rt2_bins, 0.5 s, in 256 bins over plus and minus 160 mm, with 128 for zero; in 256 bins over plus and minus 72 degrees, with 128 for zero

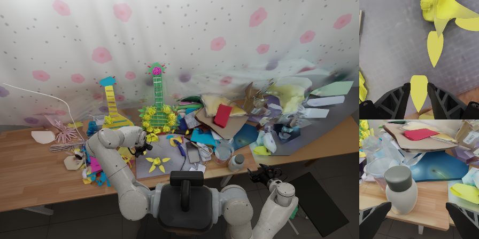R 253 -410 155, 75 31 -58, 38 -93 0, 82. L 393 291 40, 0 0 -100, -96 29 0, 24. Camera -153 11 1331, 53 2 -85, 3 -100 -1

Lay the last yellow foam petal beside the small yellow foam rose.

0 128 128 128 128 128 128 0 128 128 128 128 128 128 206
